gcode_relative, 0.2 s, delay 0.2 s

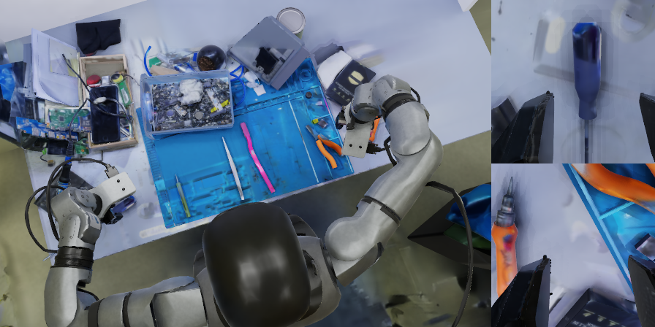R 249 -291 60, -2 0 -100, 46 89 -1, 43. L 229 264 62, 5 -18 -98, -96 -29 0, 47. Camera 42 24 1045, 19 -6 -98, -29 -96 0

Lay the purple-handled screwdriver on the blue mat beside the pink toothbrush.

T1 G91 G1 X-4.0 Y-11.7 Z0.2 A-0.5 B-1.0 C-1.6 S43.8
T2 G91 G1 X0.0 Y0.0 Z0.0 A0.0 B0.0 C0.0 S45.5
